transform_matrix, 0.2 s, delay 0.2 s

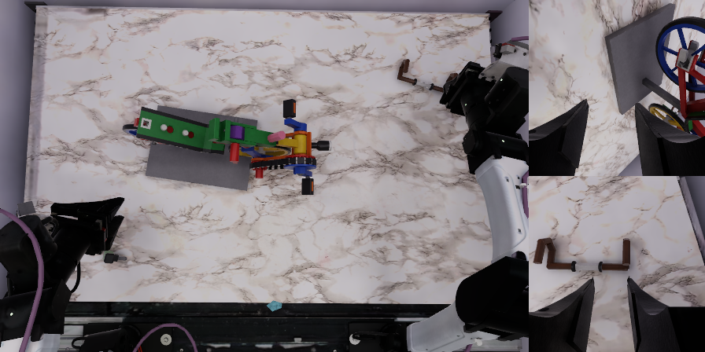R 561 -431 95, 78 -19 -59, -25 -97 -3, 35. L 292 293 129, 64 -7 -77, 74 -22 63, 44. Camera 301 0 853, 8 -1 -100, 0 -100 1
right matrix: 0.567 -0.253 0.784 0.561 -0.174 -0.967 -0.186 -0.431 0.805 -0.031 -0.592 0.095; gripper: 0.035
left matrix: 0.212 0.742 0.637 0.292 0.973 -0.222 -0.065 0.293 0.093 0.633 -0.768 0.129; gripper: 0.044

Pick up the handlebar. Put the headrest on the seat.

right matrix: 0.573 -0.278 0.771 0.561 -0.167 -0.960 -0.223 -0.443 0.802 -0.001 -0.597 0.075; gripper: 0.034
left matrix: 0.106 0.930 0.353 0.243 0.994 -0.108 -0.013 0.330 0.026 0.352 -0.936 0.111
